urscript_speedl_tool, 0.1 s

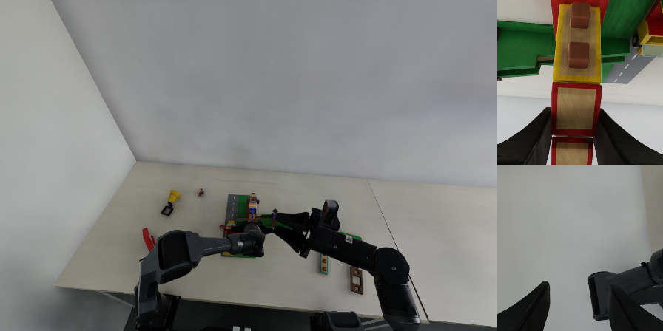R 93 444 230, -91 10 41, 3 99 -17, 44. L 40 781 406, 4 68 73, -100 1 4, 31. Camera 906, 2 72 69, 100 -3 0

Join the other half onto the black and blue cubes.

speedl(in_tool([0.000, 0.000, 0.000, 0.00, 0.00, 0.00]), a=5) # right
rq_move(141) # right
speedl(in_tool([-0.008, -0.001, -0.008, 0.02, -0.04, -0.05]), a=5) # left
rq_move(255) # left
